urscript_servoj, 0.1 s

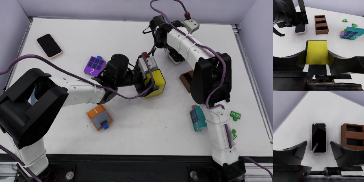R joints 22 146 130 -59 59 73, 539 -225 60, 44 -74 -51, -86 -51 1, 95. L joints -39 114 58 37 31 9, 350 -82 86, 31 -91 -28, -94 -33 0, 72. Camera -2 8 698, 44 -3 -90, 0 -100 3
servoj([0.3816, 2.5569, 2.2608, -1.0277, 1.0296, 1.2672]) # right
rq_move(1) # right
servoj([-0.6770, 1.9888, 1.0142, 0.6535, 0.5349, 0.1555]) # left
rq_move(62) # left

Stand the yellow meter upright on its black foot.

servoj([0.3814, 2.5561, 2.2513, -1.0228, 1.0288, 1.2663]) # right
rq_move(0) # right
servoj([-0.6784, 1.9402, 1.0369, 0.5222, 0.5291, 0.1434]) # left
rq_move(173) # left
